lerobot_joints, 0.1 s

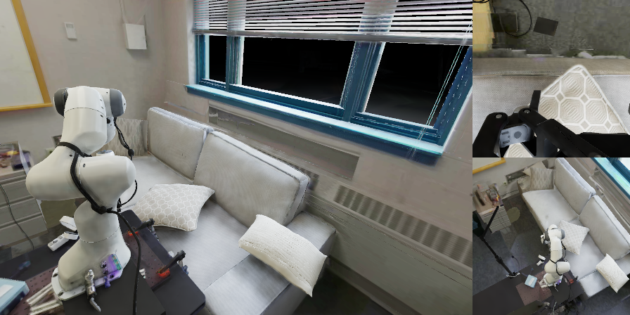R joints 66 50 2 -121 -11 170 79, 170 494 213, -2 -2 -100, 3 100 -2, 86. Camera -98 -675 1058, 65 62 -44, 71 -70 5
{"j1.pos": 66.1, "j2.pos": 50.5, "j3.pos": 2.4, "j4.pos": -120.8, "j5.pos": -11.3, "j6.pos": 170.5, "j7.pos": 79.5, "grip.pos": 99}

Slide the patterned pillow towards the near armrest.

{"j1.pos": 68.9, "j2.pos": 57.4, "j3.pos": 0.4, "j4.pos": -114.9, "j5.pos": -10.7, "j6.pos": 171.7, "j7.pos": 83.1, "grip.pos": 100}
